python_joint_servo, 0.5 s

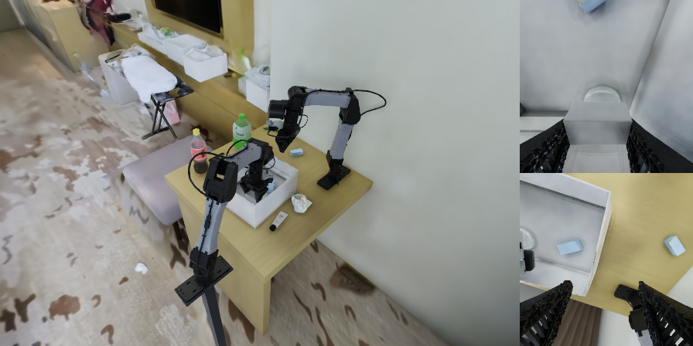R joints 50 85 90 -90 0 31, 164 -200 220, 6 8 -99, 33 -94 -5, 86. L joints -73 121 107 -86 -1 11, 112 53 103, -4 17 -98, -99 -10 2, 61. Camera -546 628 1040, 54 -51 -67, -68 -73 0
right.servo_j([0.873, 1.477, 1.579, -1.565, 0.004, 0.533])
right.gripper.move(0.086)
left.servo_j([-1.266, 2.105, 1.868, -1.505, -0.009, 0.192])
left.gripper.move(0.061)

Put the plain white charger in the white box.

left.servo_j([-1.273, 2.049, 1.837, -1.558, -0.029, 0.203])
left.gripper.move(0.058)
